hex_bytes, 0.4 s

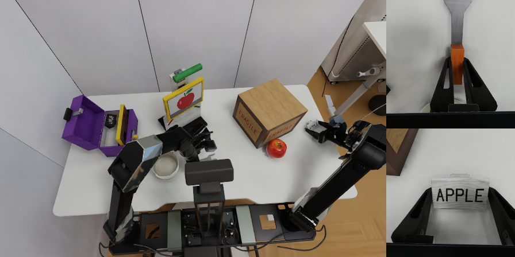R 544 815 497, -48 42 77, 84 0 53, 73. L -8 807 325, 20 98 7, 30 1 -95, 16. Camera 829, -2 86 52, 100 2 0

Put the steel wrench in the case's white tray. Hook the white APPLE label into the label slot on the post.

8008008008028087FABE2800800800800800800FFF
